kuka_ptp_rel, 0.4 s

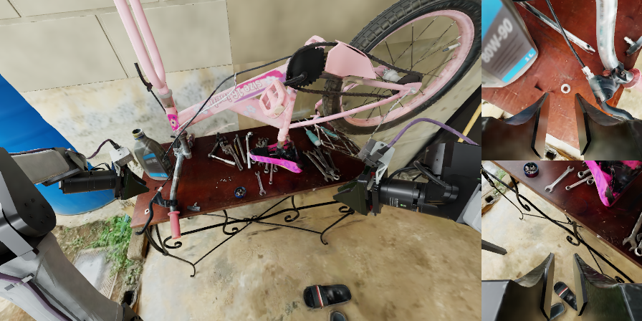R joints -17 85 54 -27 -60 -54, 344 -194 150, 50 76 -42, 83 -55 0, 23. L joints 42 118 85 -54 57 86, 373 402 83, 59 -60 -54, -71 -70 0, 32. Camera 54 -2 558, 68 14 -72, 13 -99 -7

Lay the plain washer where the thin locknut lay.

R: GRIP(23.3)
L: PTP_REL {A1 -1.52, A2 9.41, A3 5.22, A4 -0.80, A5 -0.62, A6 8.28}
L: GRIP(32.5)
